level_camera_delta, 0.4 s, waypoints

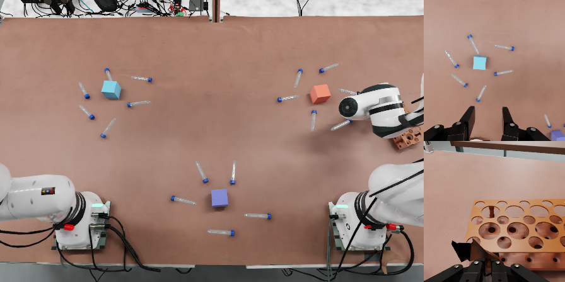R 727 1004 514, 76 59 27, 34 -1 -94, 8. L -448 572 637, 11 99 -12, 99 -11 0, 39. Camera 1045, -1 94 35, 100 1 0

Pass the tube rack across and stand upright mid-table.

R468424501486480499492 L556528522495512479496
